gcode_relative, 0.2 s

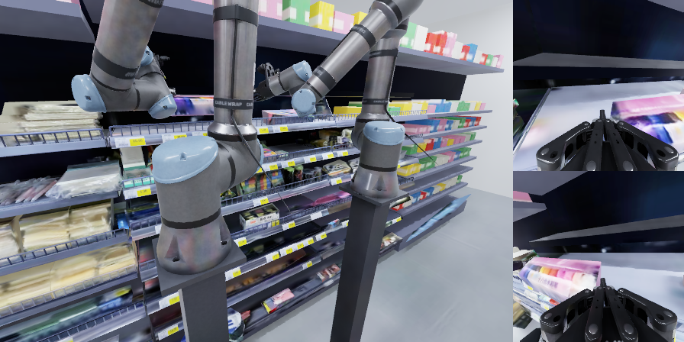R 526 -71 731, 85 41 -34, 37 -91 -17, 0. L 563 272 731, 89 -27 -38, -25 -96 9, 0. Camera -396 392 732, 82 -47 -31, -50 -87 0

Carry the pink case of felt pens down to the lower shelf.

T1 G91 G1 X-9.4 Y5.1 Z1.7 A0.1 B1.6 C0.4 S0.0
T2 G91 G1 X-10.4 Y6.0 Z1.7 A0.1 B1.4 C0.2 S0.4
